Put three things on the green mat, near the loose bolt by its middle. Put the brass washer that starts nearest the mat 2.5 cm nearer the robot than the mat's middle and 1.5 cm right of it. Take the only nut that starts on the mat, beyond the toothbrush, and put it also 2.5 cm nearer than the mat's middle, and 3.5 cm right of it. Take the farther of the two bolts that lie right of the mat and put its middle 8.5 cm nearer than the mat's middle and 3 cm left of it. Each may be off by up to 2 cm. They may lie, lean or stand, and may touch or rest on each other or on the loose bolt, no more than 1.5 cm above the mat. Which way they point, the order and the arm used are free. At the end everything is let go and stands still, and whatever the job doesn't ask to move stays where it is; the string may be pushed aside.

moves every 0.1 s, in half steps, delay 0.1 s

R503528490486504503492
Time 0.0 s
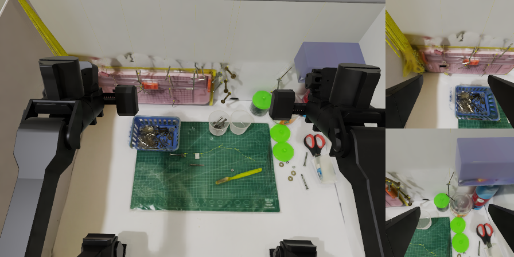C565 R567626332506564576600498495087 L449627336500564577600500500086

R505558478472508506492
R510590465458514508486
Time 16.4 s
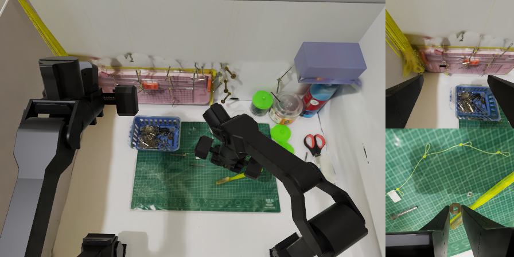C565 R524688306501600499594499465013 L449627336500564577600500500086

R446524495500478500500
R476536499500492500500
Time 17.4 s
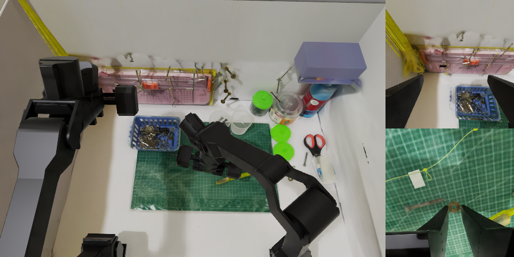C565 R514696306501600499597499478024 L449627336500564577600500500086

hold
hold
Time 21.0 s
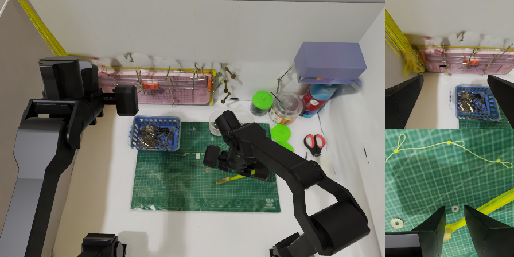C565 R534696306501600498597498475023 L449627336500564577600500500086

R502510498
R500500500
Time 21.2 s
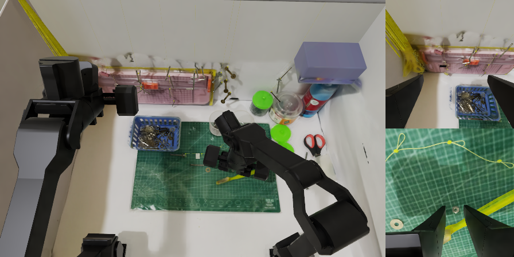C565 R533697306501600499597499475022 L449627336500564577600500500086

hold
R500500500
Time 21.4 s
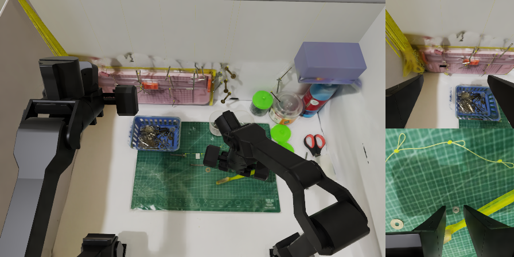C565 R533697306501600498597499475022 L449627336500564577600500500086

hold
R500500500502500500478
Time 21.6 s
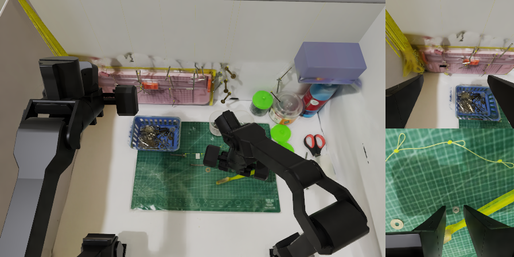C565 R533697306501600498597499475022 L449627336500564577600500500086

R500500502502500500478
R500502500500500500491
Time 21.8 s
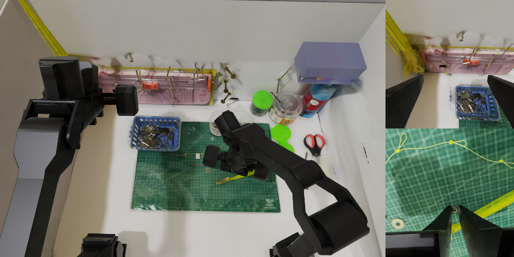C565 R533697306501600499597499475005 L449627336500564577600500500086

R500500500500500500495
R502502498500500500495
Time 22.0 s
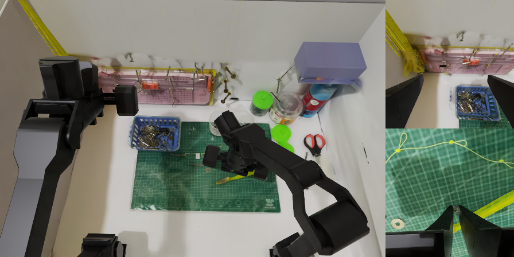C565 R533697306501600499597499475005 L449627336500564577600500500086

R500502500500500500495
R500484500
R500468500
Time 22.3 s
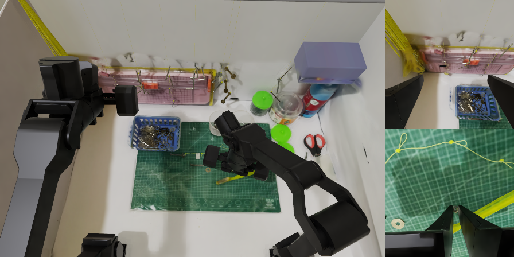C565 R533696306501600499597499475005 L449627336500564577600500500086

R500476502
R500492502
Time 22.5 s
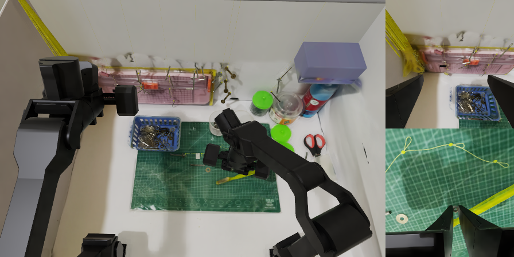C565 R533693305501600498597499475005 L449627336500564577600500500086

hold
hold
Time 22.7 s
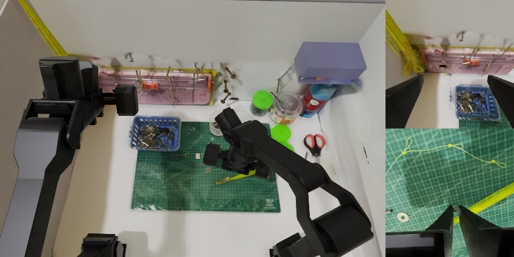C565 R533693306501600498597499475005 L449627336500564577600500500086

hold
R478498501
R456496501
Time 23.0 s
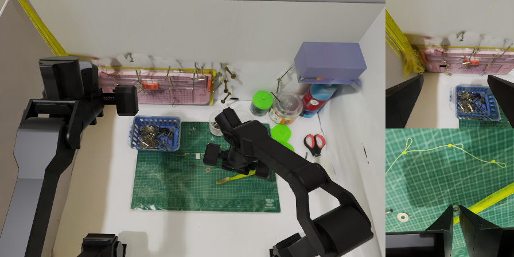C565 R532693306501600498597499475005 L449627336500564577600500500086

R442494499
R442496499
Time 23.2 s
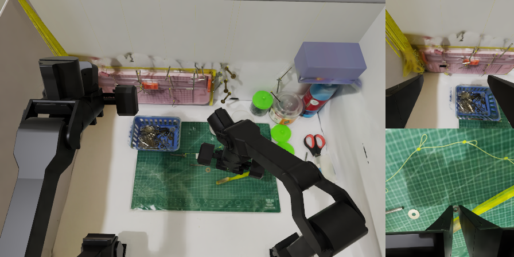C565 R528693306501600499597499475005 L449627336500564577600500500086

R458510500
R474524500
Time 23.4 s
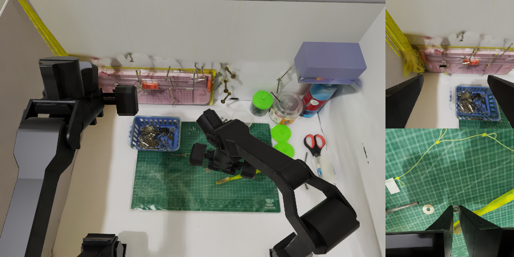C565 R521693305501600499597499475005 L449627336500564577600500500086

R490522499
R496510500
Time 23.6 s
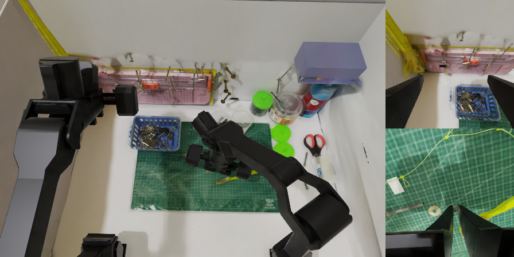C565 R520696305501600499597499475005 L449627336500564577600500500086

R500502502500502500514
R500502500500502500510
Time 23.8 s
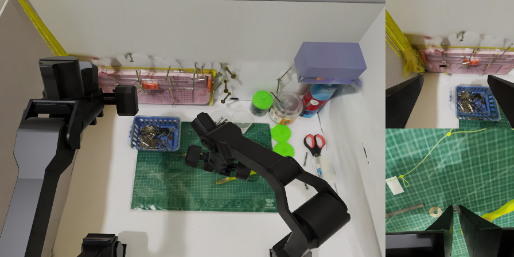C565 R520696306501600498597499475006 L449627336500564577600500500086

R500500500500500500509
R500498500500500502495
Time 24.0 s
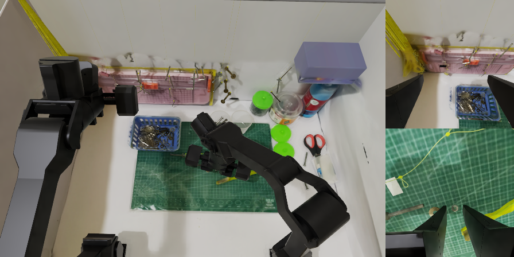C565 R520696306501600498597498474010 L449627336500564577600500500086

R500498502500500502505
hold
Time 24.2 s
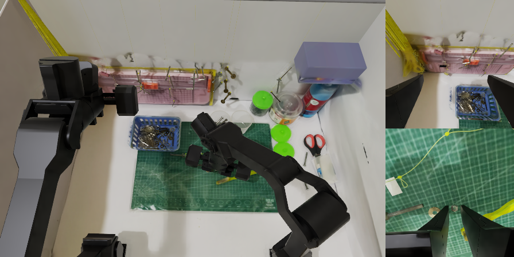C565 R521696305501600498597498474015 L449627336500564577600500500086

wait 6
R502476500
R508450502
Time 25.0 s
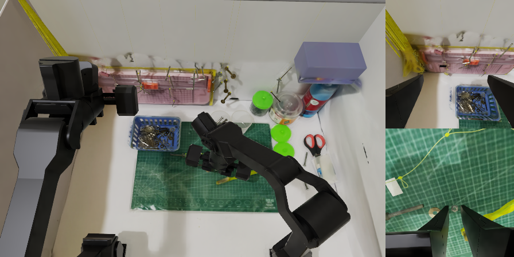C565 R520695306500600499597499474015 L449627336500564577600500500086

R543450508500502492500
R575466510497502486500
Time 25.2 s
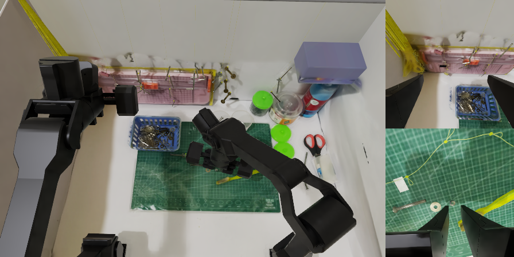C565 R523689306502600498596498474015 L449627336500564577600500500086

R603484514495504482500
R613494515493504480500
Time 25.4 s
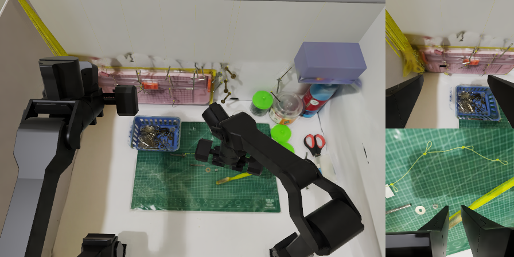C565 R531687307506600496596493473015 L449627336500564577600500500086

R621500517493506478500
R621500515493504478500
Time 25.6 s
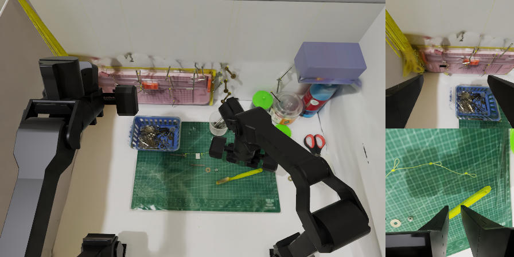C565 R545687309515599493594484471015 L449627336500564577600500500086

R621500517493504478500
R619498515493504480500
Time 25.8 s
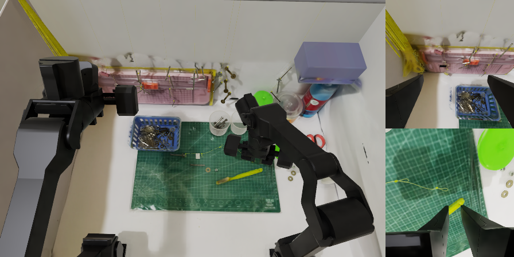C565 R558687311522597491593476470015 L449627336500564577600500500086

R619500517495504480500
R619500515495504480500
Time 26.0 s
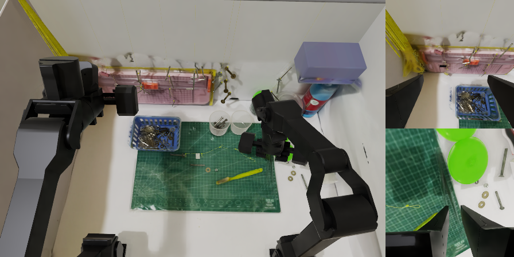C565 R567687312526596489591471470015 L449627336500564577600500500086

R607504516495504480500
R591510513493504482500
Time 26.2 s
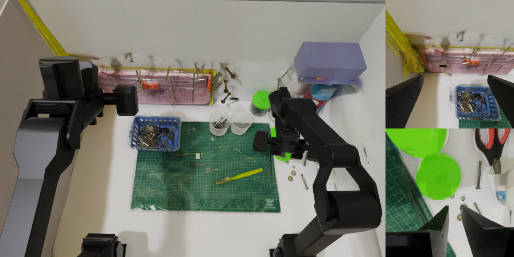C565 R581687314534593486588463469015 L449627336500564577600500500086

R567524510495502490500
R549534507
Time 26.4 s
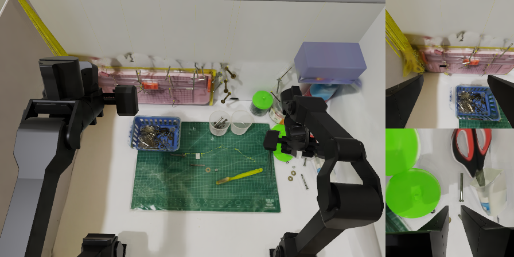C565 R587688314537591484586459469015 L449627336500564577600500500086

R524526503
R508508502
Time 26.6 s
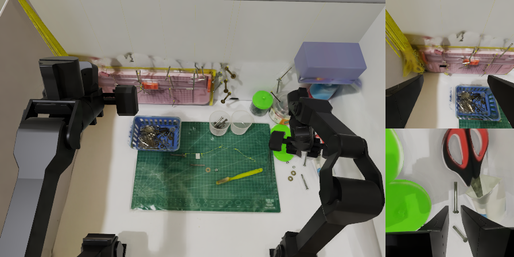C565 R591692315538591484586459469015 L449627336500564577600500500086

hold
hold
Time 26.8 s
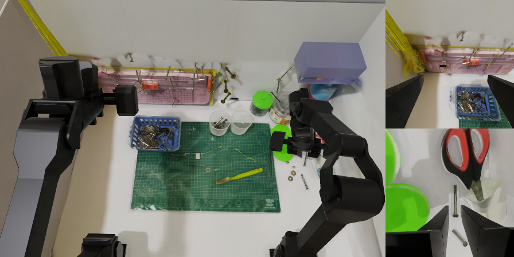C565 R591692315538591484586459469015 L449627336500564577600500500086

hold
hold
